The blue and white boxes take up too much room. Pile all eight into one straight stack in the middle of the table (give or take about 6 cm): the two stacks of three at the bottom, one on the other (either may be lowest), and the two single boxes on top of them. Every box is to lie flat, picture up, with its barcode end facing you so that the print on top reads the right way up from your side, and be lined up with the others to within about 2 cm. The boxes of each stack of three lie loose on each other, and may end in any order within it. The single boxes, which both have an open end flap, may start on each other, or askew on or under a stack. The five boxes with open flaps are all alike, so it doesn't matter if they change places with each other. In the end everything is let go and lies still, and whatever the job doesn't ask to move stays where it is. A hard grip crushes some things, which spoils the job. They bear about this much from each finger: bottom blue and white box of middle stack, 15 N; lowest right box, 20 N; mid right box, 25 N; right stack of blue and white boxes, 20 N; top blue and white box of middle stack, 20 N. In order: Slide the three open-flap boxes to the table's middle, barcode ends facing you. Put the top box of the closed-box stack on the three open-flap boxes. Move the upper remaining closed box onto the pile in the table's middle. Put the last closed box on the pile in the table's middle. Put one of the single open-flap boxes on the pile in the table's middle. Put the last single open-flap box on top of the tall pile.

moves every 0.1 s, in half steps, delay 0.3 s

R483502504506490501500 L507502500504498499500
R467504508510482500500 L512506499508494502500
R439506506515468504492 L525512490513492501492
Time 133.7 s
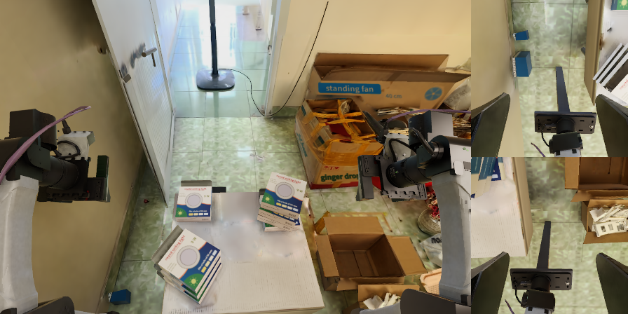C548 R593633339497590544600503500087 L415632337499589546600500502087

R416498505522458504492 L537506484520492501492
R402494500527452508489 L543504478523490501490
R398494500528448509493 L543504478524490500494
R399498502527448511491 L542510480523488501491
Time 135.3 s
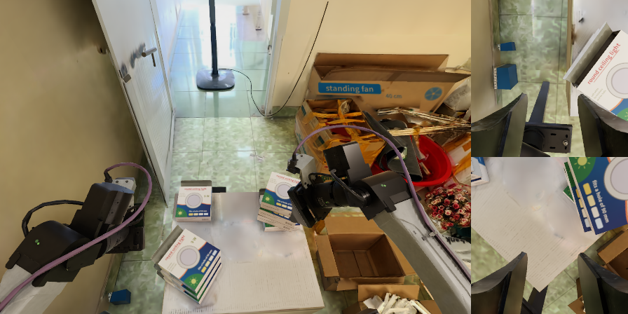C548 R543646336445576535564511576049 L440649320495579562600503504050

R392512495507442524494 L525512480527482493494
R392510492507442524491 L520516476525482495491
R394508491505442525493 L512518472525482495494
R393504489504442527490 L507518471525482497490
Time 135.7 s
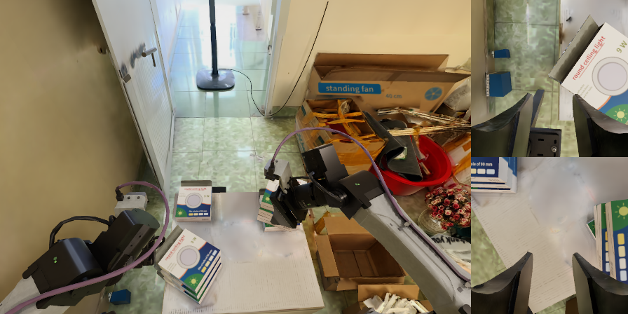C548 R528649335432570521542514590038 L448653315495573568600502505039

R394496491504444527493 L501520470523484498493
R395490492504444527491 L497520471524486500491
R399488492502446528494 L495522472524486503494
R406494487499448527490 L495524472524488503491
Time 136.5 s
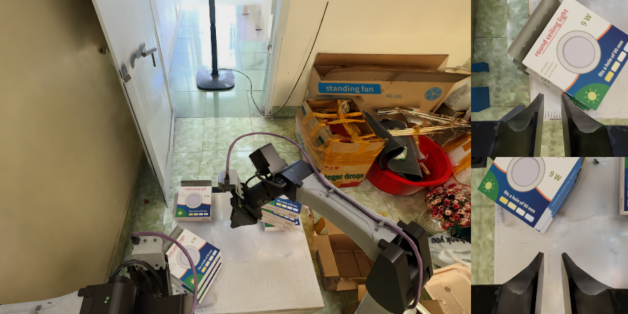C548 R499659334421559481491520597016 L461662303501560580600495502016

R444528478486466512493 L490522490522500507493
R470526477488478508500 L482514503518500509500
R484522477489486505500 L477508509515502511500
R494506477491490504500 L476496514512500511500
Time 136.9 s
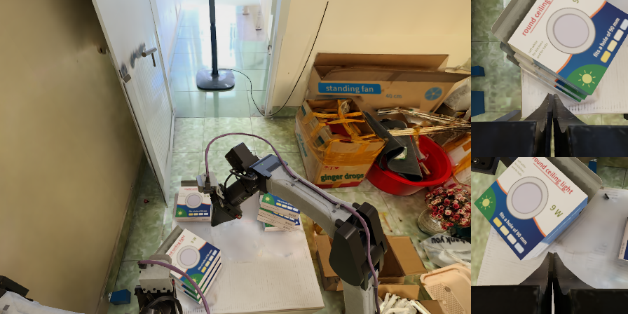C548 R486664335423553464471521593000 L465669296502555584600495501000

R497502478491492504500 L479490512512502511500
R497502478490492502500 L484486511511502509500
R497502478488494504500 L482486513511502509500
R497502478488494504500 L482486513511502512500
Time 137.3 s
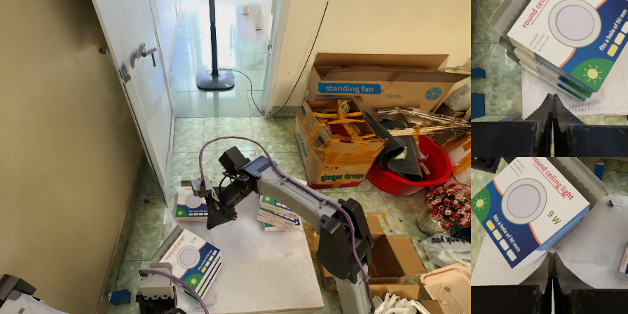C548 R484668335425552460466521592000 L464672296501553585600496501000

R497502478488494504500 L482486513511502512500
R497502478490494502500 L482486513511502512500
R497502478490494502500 L482486513511502512500
R498502480490494502500 L482486513511502512500
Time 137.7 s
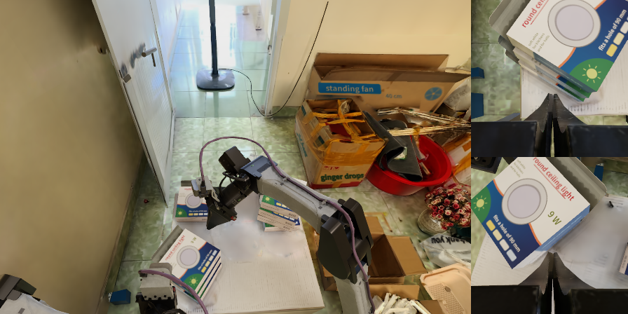C548 R483668335424552460465521592000 L464672296501553585600495502000

R498502480490494502500 L481488511510502510500
R498502480490494502500 L482490510507502510500
R498502480490494502500 L485492506506502508500
R497502478490494502500 L486496505505502507500
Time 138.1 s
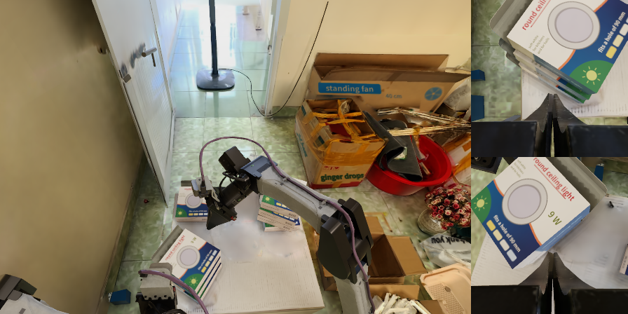C548 R483668335424552460465521591000 L464671296501551586600496501000

R498504480488494501500 L488496504503500508500
R499506484493496500500 L488496504502500506500
R501506487492496498500 L490496502502500506500
R502506489493498497500 L490496502502500506500
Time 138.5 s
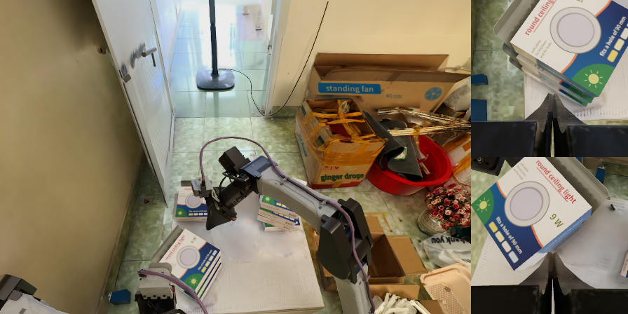C548 R483667334424550458464521591000 L464671297501550587600497501000

R502506489493498497500 L490496502502500506500
R500504490494498499500 L490496502
R502504492494498499500 L490496502502500506500
R502504492494498499500 L491496501
R500504490494498499500 L494498502
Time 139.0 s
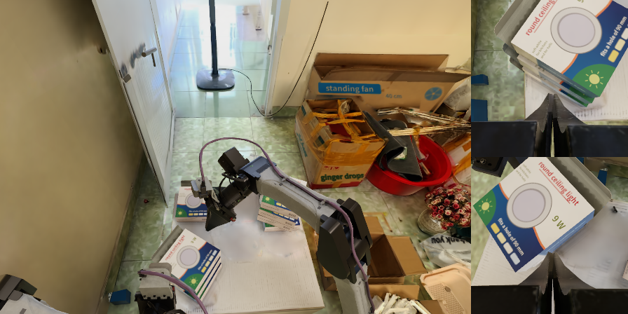C548 R483667334424549457463522590000 L463671297500550587600498501000

R502504492494498499500 L496498501
R500504490493498497500
R500504490494498499500
R497520495496498501500 L504518499501502497500
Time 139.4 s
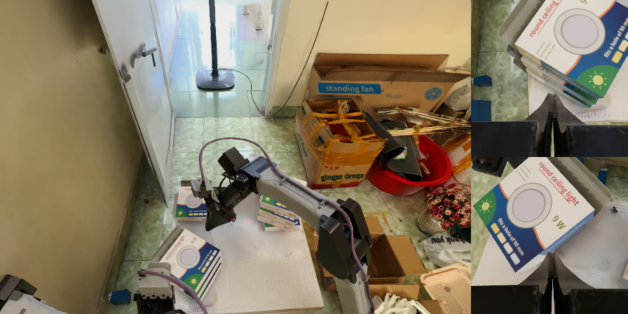C548 R483667334424549457463522590000 L462670297500549587600499501000

R493536500499498503500 L513536498500502493500
R493564500 L517560500499502491500
R488578504 L528576498497502485500
R486588505503500505500 L530584498497502485500
R485588506505500507500 L533586499496502483500
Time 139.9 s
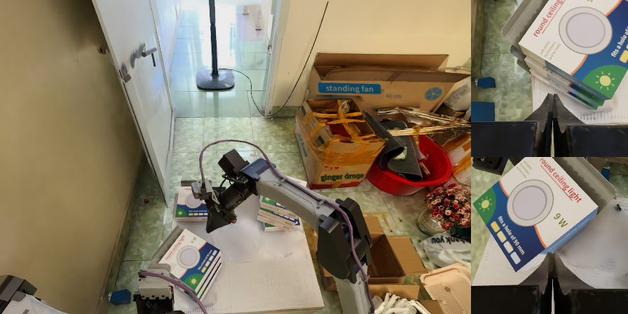C548 R483670333425549457464523590000 L461673297499548588600502501000

R485586506506500508500 L534588500496502483500
R482580510506500508500 L534584500496502483500
R484556511505500507500 L536560499496502483500
R484546509503500505500 L534550500497502485500
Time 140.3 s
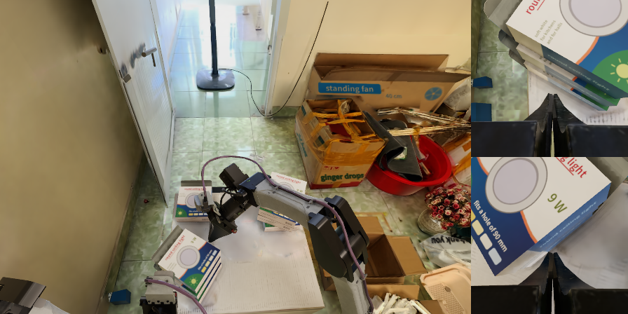C548 R484685332425550456463525590000 L461686298499548588600502500000

R486540505 L530546501497502485500
R490544500 L521546502499502491500
R492540498 L523536501499502491500
R492532496497502499500 L525528505499502491500
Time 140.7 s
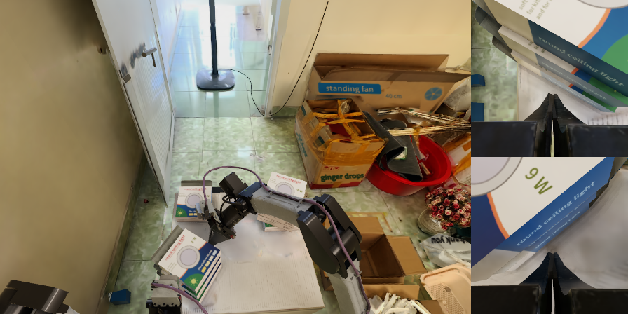C548 R483694333425549457463522590000 L463695298501549587600500499000

R491526494 L522524507498502494500
R492522491 L517522510
R492524491 L516520509
R493520490496502498500 L514514510499502496500
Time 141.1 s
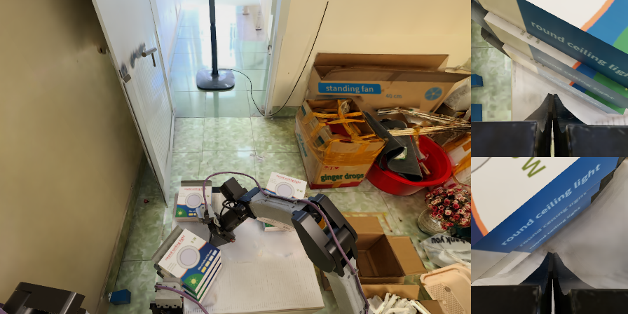C548 R483700332425549457463522590000 L463701299501548587600501499000

R492516488 L515508511499500496500
R493514486 L512506514501498497500
R495512489 L514504510
R497508495 L513504505
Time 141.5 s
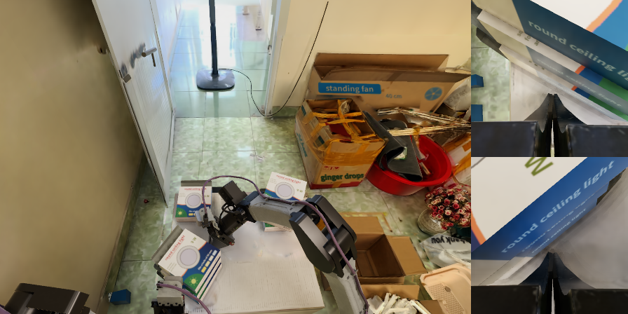C548 R482702330424549456463523590000 L463703300500549587600502499000

R497502502 L514504503
R496502505 L514504503498502494500
R496502505 L514504503498502494500
R498502504 L514502503500500493500
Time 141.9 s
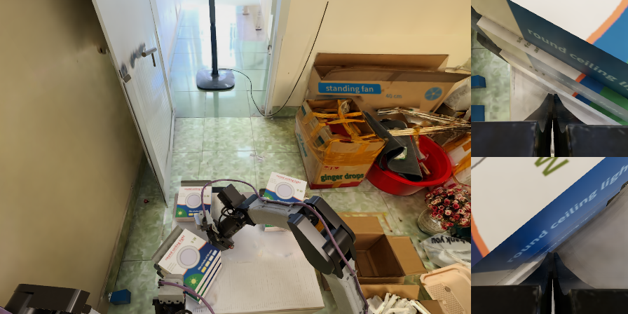C548 R482703328425549455463525589000 L463703301499549587600503500000

R497502502 L514502503500500493500
R498502504 L514502503499500491500
R498502504 L514502503499500491500
R498502504 L514502503499500491500
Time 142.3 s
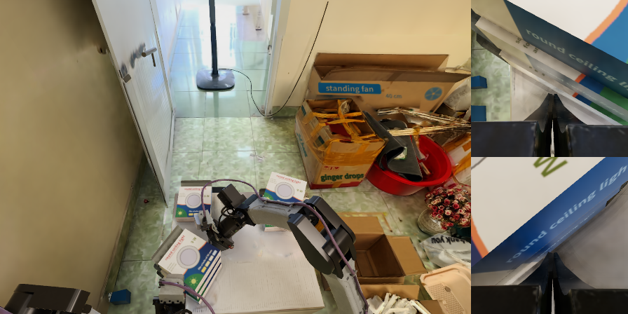C548 R482703328425549455463524590000 L463703301499549587600504499000

R498502504 L516502501499500491500
R498502504 L516502501499500491500
R498502504 L513500501500500493500
L513500501500500493500
L510500500500500493500
L510500500500500493500
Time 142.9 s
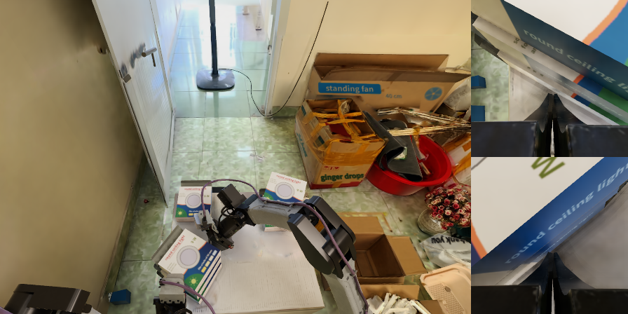C548 R481703328425549456463524590000 L463703301499549587600503499000

L510500500500500493500
L511500502500500493500
L510500500500500493500
L510500500
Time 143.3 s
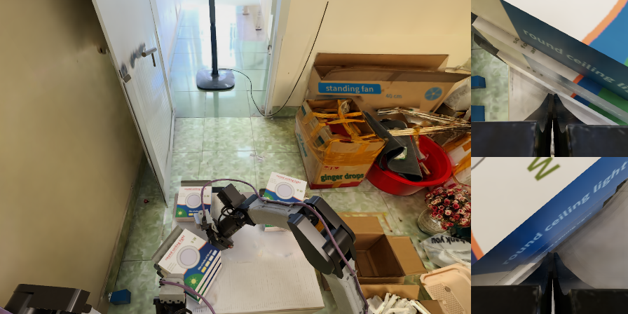C548 R481703329424549456464524590000 L463703301499549587600503499000

L508498502
L508498502
L508498502
L508500502
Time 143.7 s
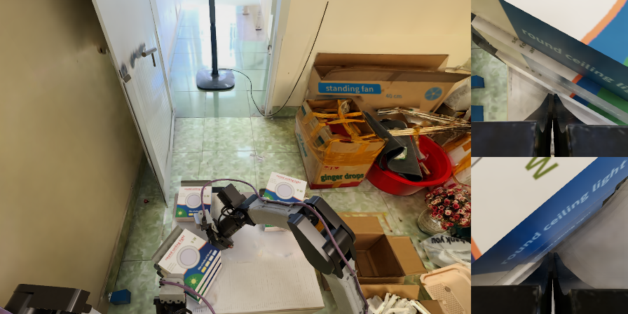C548 R481703329424549456464524590000 L463704301499549587600502499000

L508498502
L507498500
L506498501
L506498501
R495496486496496501500 L513494505503500493500
R492492474491494501500 L521490510506500488500
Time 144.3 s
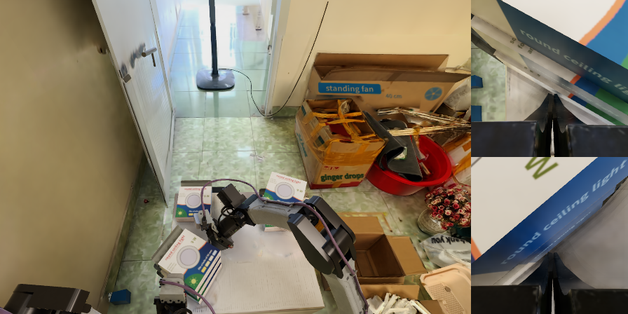C548 R481703329424549456464524590000 L464704302500549587600502499000

R488484465488492504500 L528484512509500484500
R486476459487492506500 L535478515511500480500
R490472461488498508500 L539478514511502480500
R493466461490502510500 L542476515511504478500
R499466460492506510500 L545476513511506478500
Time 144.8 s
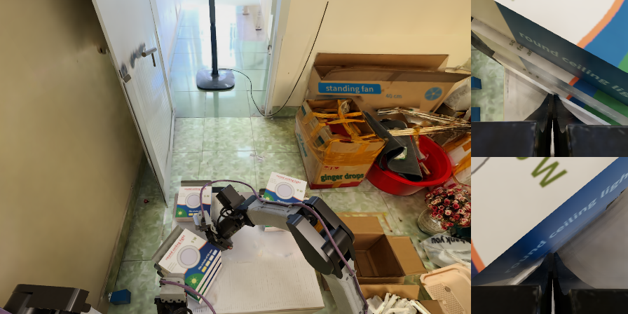C548 R481703328425549456463525590000 L464703302500548588600501499000

R504464461495510511500 L550476512510506476500
R513464462494514509500 L555476513510508476500
R518464463493516507500 L558476513509508474500
R519464467491516508500 L561476514507510475500
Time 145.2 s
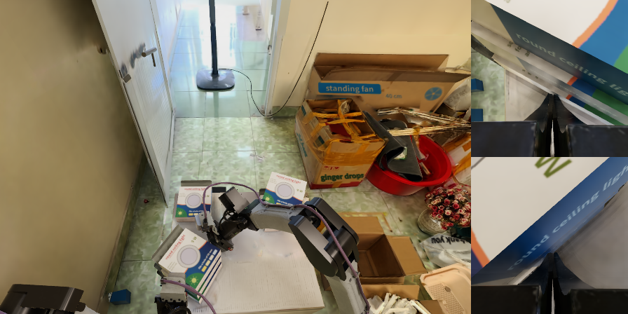C548 R481704328421548461467522592000 L464703302502548588600503496000

R520462469492516510500 L564474514506512474500
R519462472494516512500 L566474515503512473500
R521462474495514513500 L569476515502514472500
R517462479496512512500 L573474515501516473500
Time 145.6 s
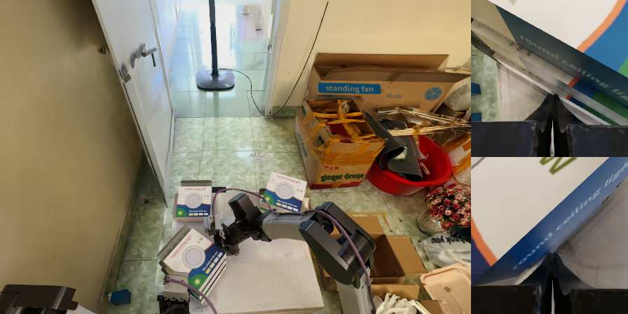C548 R486704327417548472479520596000 L467703303507549587600503491000

R515464483497510514500 L576474515499516471500
R513462486500510514500 L581470515498518470500
R512462489501508516500 L583468515499520467500
R513462494503508515500 L587464517500522466500
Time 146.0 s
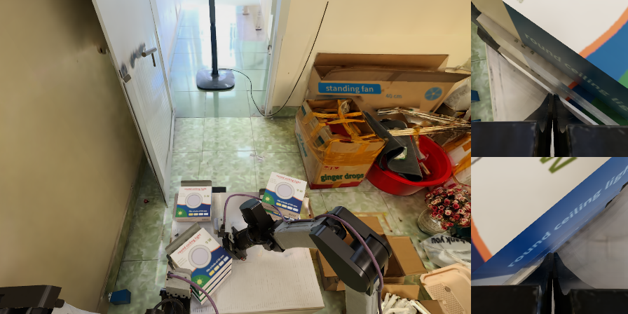C548 R491704326413546481489520597000 L468703305512549586599503485000

R512462496503508515500 L593460518499524464500
R513462501506510515500 L597456520499528464500
R514460503507510517500 L601452520500530461500
R516460506509510516500 L604450520501536460500
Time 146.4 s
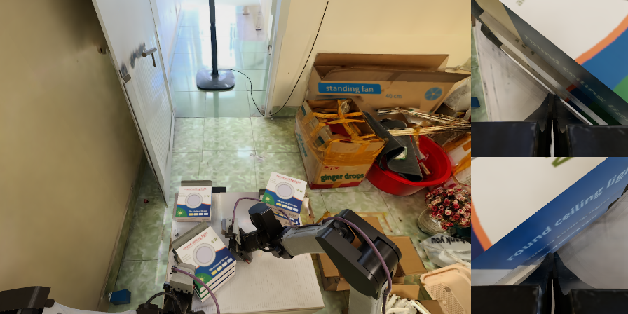C548 R496704326411544488496519598000 L470703308516550585598504479000

R516460509510512518500 L609448520501540460500
R518458512513512518500 L611450523501544463500
R520458515514514520500 L612452525503548466500
R521456520515516519500 L611450527505552465500
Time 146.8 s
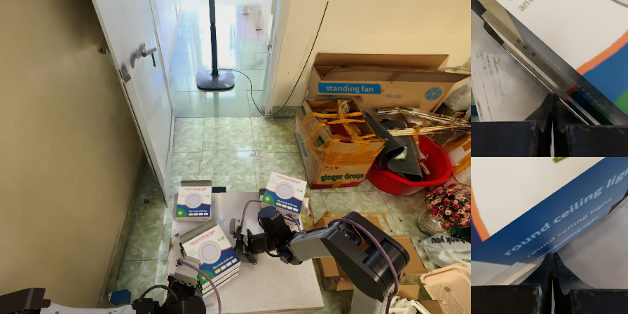C548 R500704326409542496503518598000 L472703312523551583596505471000

R520456522517516517500 L611446527508556465500
R519456524517518517500 L610440526509558464500
R519454524519518516500 L609438524512560465500
R517454525521520517500 L609432524514560464500
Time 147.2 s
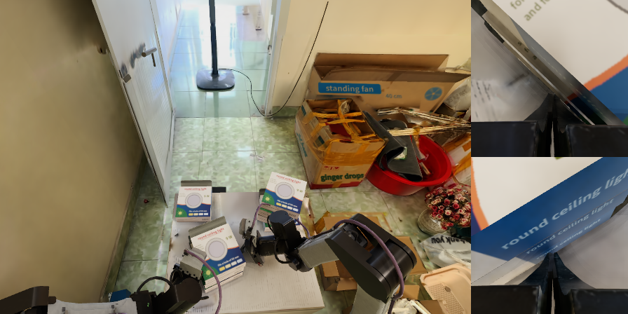C548 R505704327408538505511516598000 L476704317531553579592505460000

R517454527520520515500 L609428527517562464500
R515456529520520515500 L608424530517562464500
R514458531520522515500 L609420531519562465500
R516462530522524514500 L605420532520562466500
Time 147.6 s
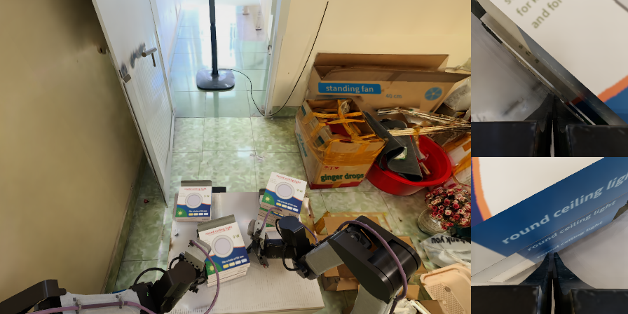C548 R510704328407535514519513597000 L479704322543554572585504447000

R517468532521524512500 L600422533522562468500
R516468533521524512500 L595426529522562468500
R514468534521524512500 L591430529521564471500
R512468531520524511500 L588434524519562472500
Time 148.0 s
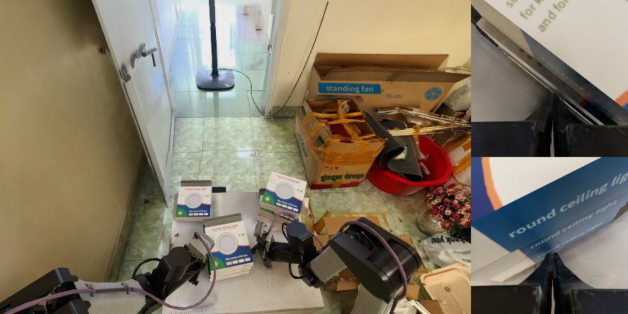C548 R513704329408533524528510595000 L483705326555554563575502434000

R511468529518522512500 L582438521518558473500
R508468529517520510500 L576440515516552474500
R503468525517514510500 L568440511516542474500
R499472520515510507500 L563444510515536475500
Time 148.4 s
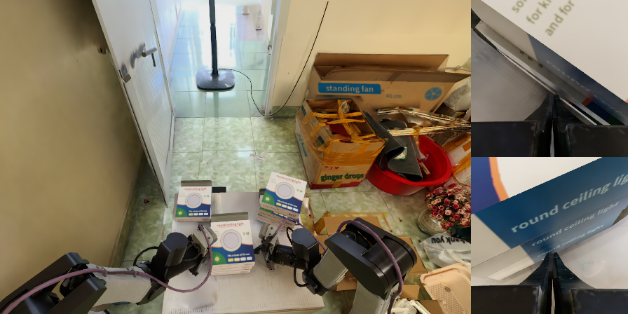C548 R516704330411530533537507593000 L485705331565553553563500422000

R499476516513508508500 L558450511511532478500
R498478511512506506500 L555454516510530479500
R497478509512506506500 L555454516510528479500
R497478509509504506500 L555452508510526479500
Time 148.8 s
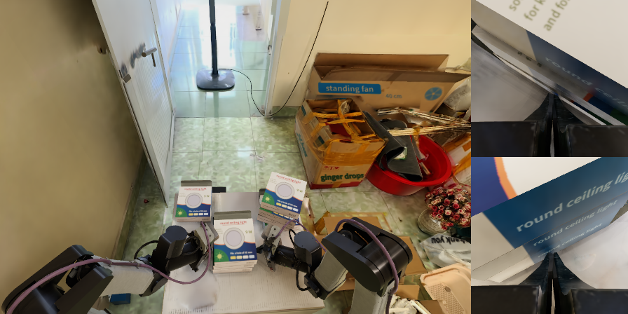C548 R518704331412529539542505591000 L487705333571552548556500417000

R494478509509504506500 L552452505510524479500
R494478509509502506500 L549452505510522479500
R494478509509502506500 L549452505510522479500
R494478509508502504500 L551454504510522479500
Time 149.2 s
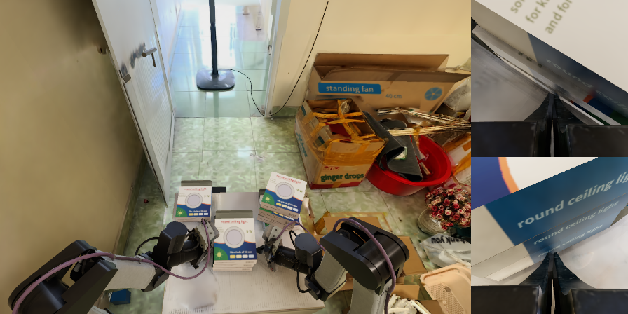C548 R518704331413528541543504590000 L488705334572552546554500416000

R494478509508502504500 L551452504510522479500
R494478509508502504500 L551452504510522479500
R494478509508502504500 L549452505510522479500
R494480509506502505500 L549452505510522479500
R494480509506502505500 L549452505510522479500
R494480509506502505500 L551454504510522479500
R494480509506502505500 L551454504510522479500
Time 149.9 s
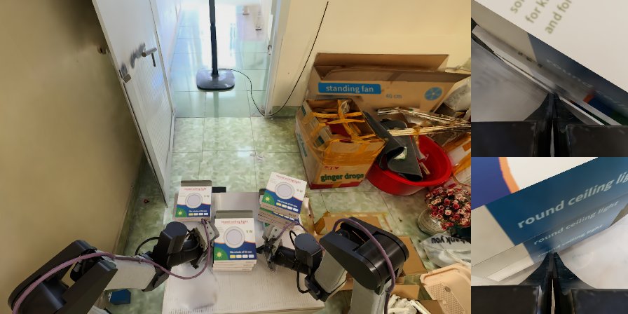C548 R518704331413528541544504590000 L488705334572552546554500416000

R495480506506500505500 L549454500508522480500
R495480506506500505500 L549454500508522480500
R495480506506500505500 L548454499508522480500
R495480506506500505500 L548456499508522480500
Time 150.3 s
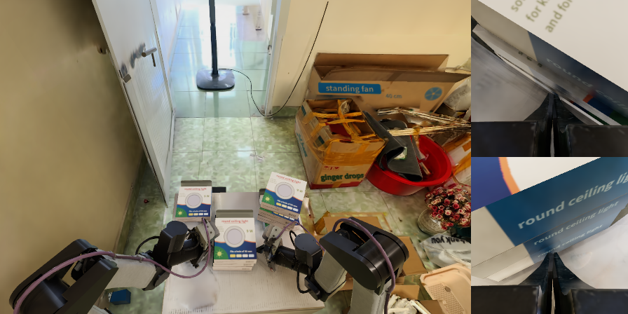C548 R518704332414528542544504590000 L488705335572552546554500416000

R493480505506500505500 L548456496508522480500
R493480505506500505500 L548456496508522480500
R495480506506500505500 L548456496508522480500
R495480506506500505500 L547456497508522480500
R493480505508498504500 L547456497508522480500
R493480505508498504500 L545458495508522480500
R493480505506498505500 L545462491506522481500
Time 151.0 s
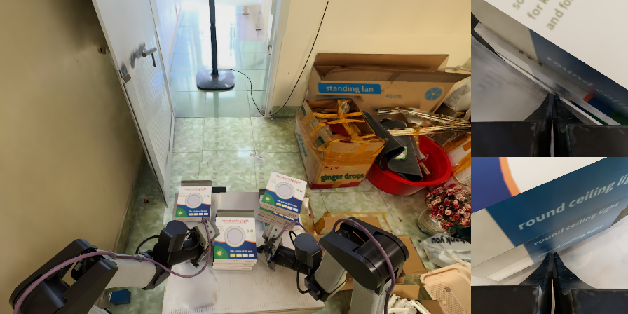C548 R518704332414528542545504589000 L488704335572552546554500416000

R493480505506498505500 L545462491506522481500
R493480505506498505500 L545462491506522481500
R495482506508500504500 L538466491505518482500
R497482507507500503500 L532472490504516485500
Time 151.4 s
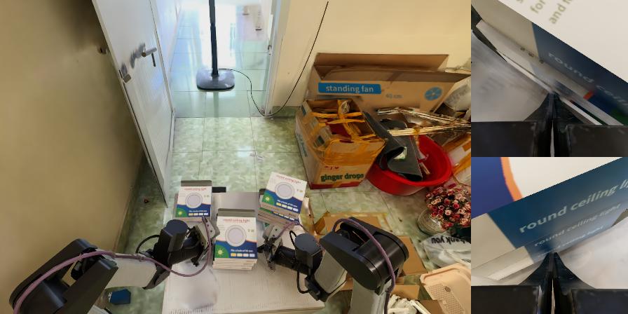C548 R519704332414528543545504589000 L488704336572551546554501416000

R501486509506502501500 L521482488502514489500
R507492510504504499500 L510492486500510493500
R518490509503504498500 L497494482499510496500
R527488508503504498500 L485494479498510497500
R543490502499504496514 L472490481498512497500
R554494494494502492506 L459490482496514501500
R560498481489500488505 L454492493492516503500
R557496470485498486500 L458492500491520504500
R551496465484496484506 L473484514491522501500
